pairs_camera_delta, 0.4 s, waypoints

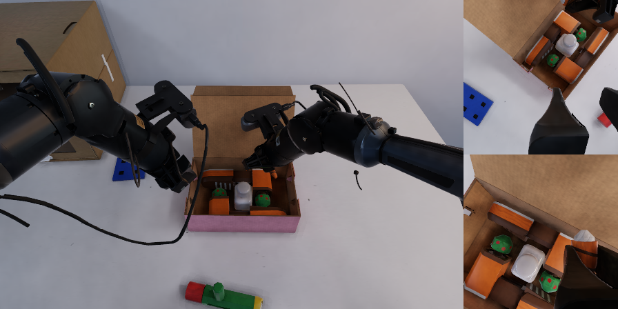R 73 11 603, -22 24 95, 89 -35 30, 21. L -87 20 467, 34 33 88, 61 64 -48, 45. Camera 575, -1 -65 -76

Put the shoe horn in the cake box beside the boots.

R: position x=-7 y=-1 z=-2 rotation rx=+0.3 ry=-0.2 rz=-0.7 grip=-11 | L: position x=-2 y=-1 z=-1 rotation rx=+0.6 ry=-0.1 rz=+0.1 grip=+1
